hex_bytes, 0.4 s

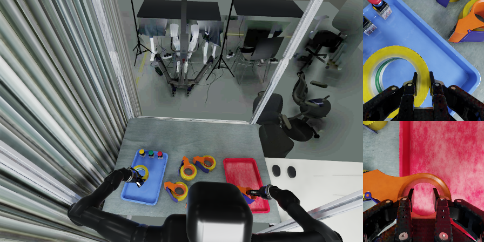R 451 1175 355, -39 89 23, 92 39 4, 34. L -232 1169 442, 37 90 23, 56 -2 -83, 22. Camera 1284, 1 78 62, 100 -2 0

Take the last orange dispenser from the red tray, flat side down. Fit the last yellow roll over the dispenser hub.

8B52D7827CC162CBB9277A9195A5E579B82C828FFF
